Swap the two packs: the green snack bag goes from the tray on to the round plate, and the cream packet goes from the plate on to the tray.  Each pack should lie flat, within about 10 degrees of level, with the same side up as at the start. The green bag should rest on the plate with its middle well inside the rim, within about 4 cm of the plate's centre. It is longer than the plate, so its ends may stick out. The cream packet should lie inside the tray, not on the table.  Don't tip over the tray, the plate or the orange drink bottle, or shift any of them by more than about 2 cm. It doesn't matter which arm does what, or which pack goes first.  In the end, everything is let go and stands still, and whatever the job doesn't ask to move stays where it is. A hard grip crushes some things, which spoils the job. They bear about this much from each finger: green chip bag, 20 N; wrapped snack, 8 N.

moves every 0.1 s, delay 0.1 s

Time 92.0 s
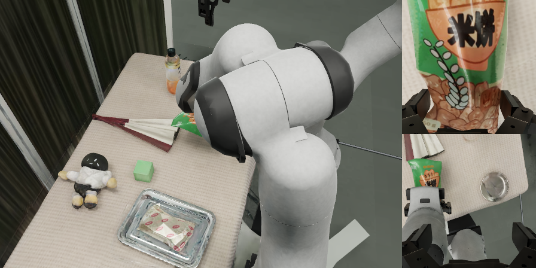C551 R510620454509598517548481585085e619584434 L515715434496600501553501585074e521582340

R500492510502499497500 L545512583499496496500
R500492510502499497500 L542515583499496497500
R500492510502499497500 L540517583498496497500
R499493508502499498500 L540519583498496498500
R498495505 L539520584498496498500
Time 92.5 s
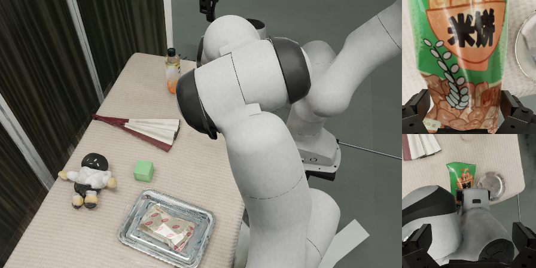C551 R510618456510598519548479585085e618583434 L534714461499600502553499585074e514594358

R498498503 L538525582498496499500
L536529580498496500500
L528543568498496500500
L520556557498496501500
L509561540498496501500
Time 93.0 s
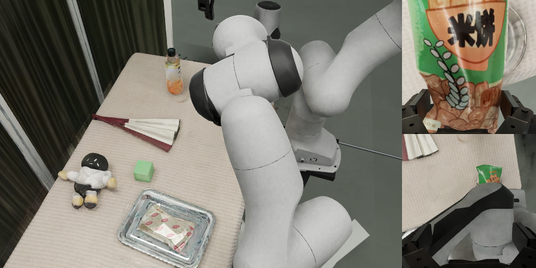C551 R509618457511597519547478585085e617583434 L550717486501600501553498585074e519610377

L502560527498496501500
L497551517499496501500
L495541512499496502500
L495529511500497502500
L496521510501497502500
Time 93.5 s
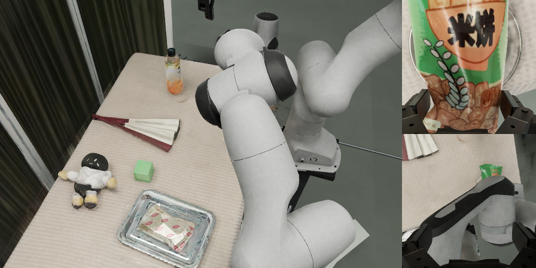C551 R509618457511597519547478585085e617583434 L552731492502600499552500585074e521622386

L498517509501498503500
L498516508501498503500
L498516507501498503500
L498517506501498503500
L499516505500498502500
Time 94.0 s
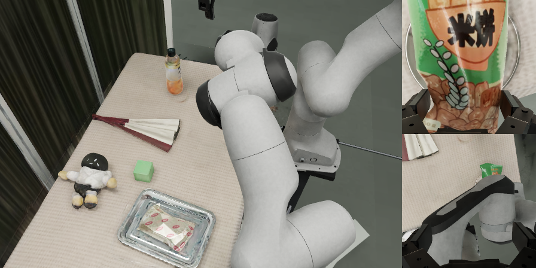C551 R510617457511598519547478585085e617583434 L551733493501600499552500585074e521624387

L500512504
L500506504
L499501503
L499498501
L499498499
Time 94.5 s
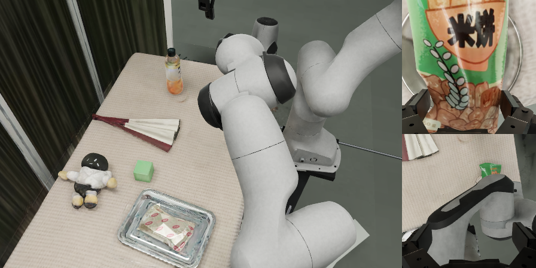C551 R510617457511598519547478585085e617583434 L551737495500600499551501586074e522627389

L500498498
L500498498
L500498498
L500498498
L500498498
L500498498
L500498498
L500498498500500500511
L500498498500500500511
L500498498500500500508
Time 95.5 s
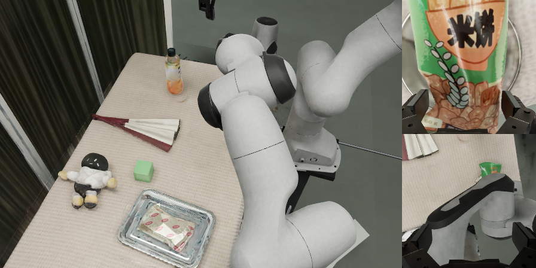C551 R510618457511597519547478585085e617583434 L551736495500600500550500586081e522627389

L500499498
L500494497
L501489497
L500478497
L501469497
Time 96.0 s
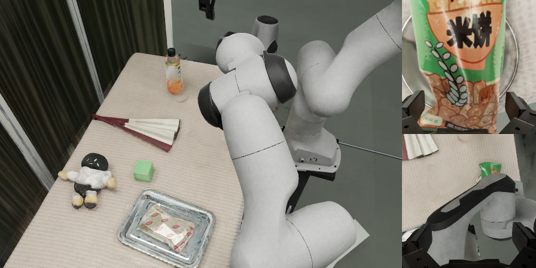C551 R510618457511597519547478585085e617583434 L551735496499600500551500586085e522626388

L500454495
L500443492
L500440491
L499441490497501499500
L500454490497501499500
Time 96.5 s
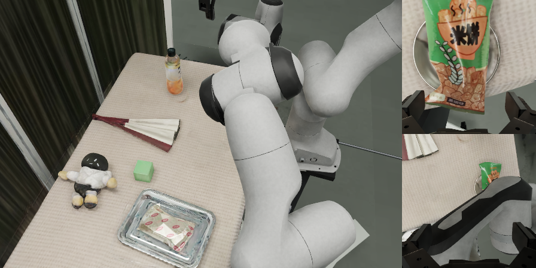C551 R510618457511597519547478585085e617583434 L551717497499600502549499587085e523619385

L500467490497502498500
L500483491497502498500
L501495491497502498500
L501501492497502498500
L501503492496502497500
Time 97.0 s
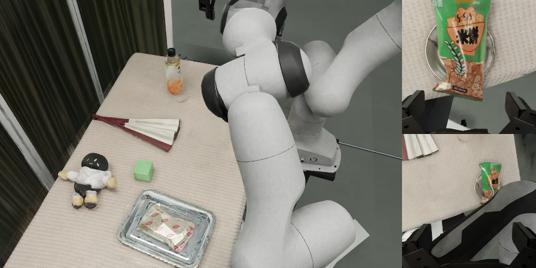C551 R510618457511597519547478585085e617583434 L551705496498600503549499587085e524613382

L501502493497502497500
L501501494497502497500
L501500496498502498500
L501500497
hold
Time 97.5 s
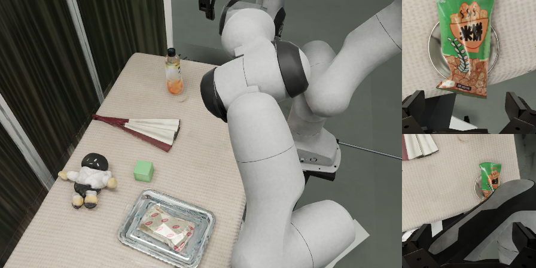C551 R510618457511597519547478585085e617583434 L551706495499600501550500587085e524613382

hold
hold
hold
hold
hold
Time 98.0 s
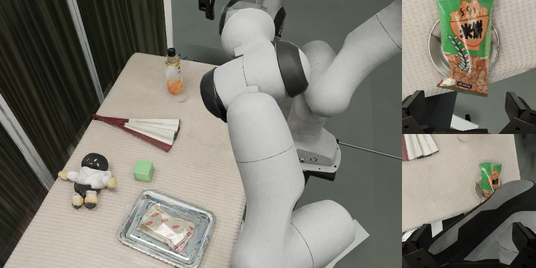C551 R510618457511598519547478585085e617583434 L551706494500600500551500586085e524613381

hold
hold
hold
hold
hold
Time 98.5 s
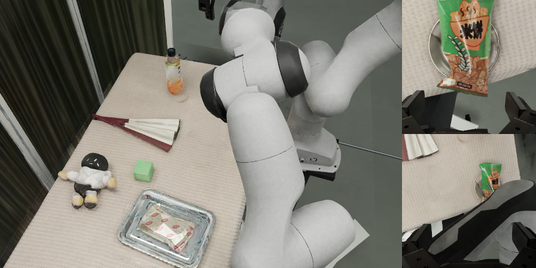C551 R510618457511598519547478585085e617583434 L551706494500600500551500586085e524613381

hold
hold
hold
hold
hold
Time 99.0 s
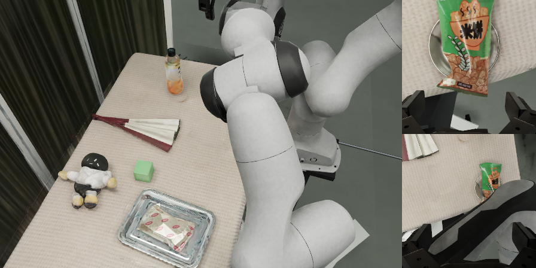C551 R510618457511598519547478585085e617583434 L551706494500600500551500586085e524613381

done
